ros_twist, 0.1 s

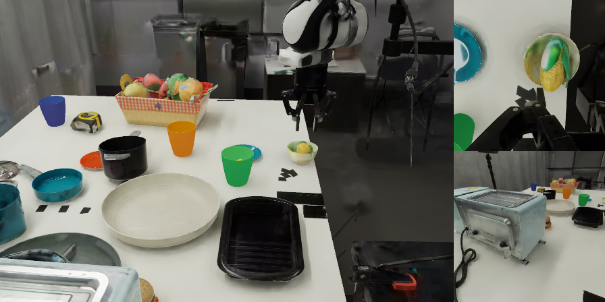R 256 -571 109, 0 0 -100, -100 5 0, 40. Camera 413 460 566, 4 -89 -46, -100 -4 0

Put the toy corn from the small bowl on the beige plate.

twist: {linear: {x: 0.006, y: -0.036, z: -0.056}, angular: {x: -0.02, y: -0.01, z: -0.08}}
gripper: {position: 0.040}
